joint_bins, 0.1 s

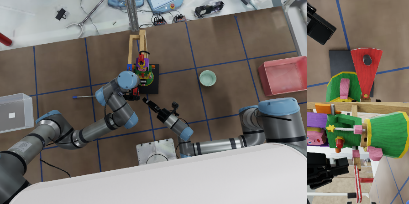R joints 4 -62 94 1 42 99, 367 7 275, 77 63 -10, -7 -7 -100, 31. L joints -36 -143 -108 -70 -103 126, 480 43 307, 25 -6 -97, 22 97 0, 30. Camera 155 -8 1347, 18 -3 -98, -18 -98 -1

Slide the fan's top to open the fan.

128 128 128 128 128 128 90 128 128 128 128 128 128 87
